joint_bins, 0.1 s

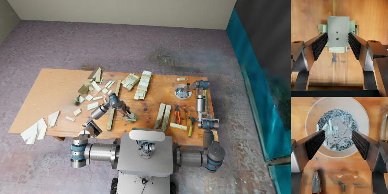R joints 156 -77 -101 -54 18 94 -1, 693 -354 101, 41 1 -91, 4 -100 0, 56. L joints -120 -79 135 -112 -42 108 27, 410 171 68, 0 -28 -96, -100 -1 0, 44. Camera -159 -1 1385, 51 2 -86, 6 -100 1

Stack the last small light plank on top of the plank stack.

128 128 128 128 128 128 128 157 128 128 128 128 128 128 128 164
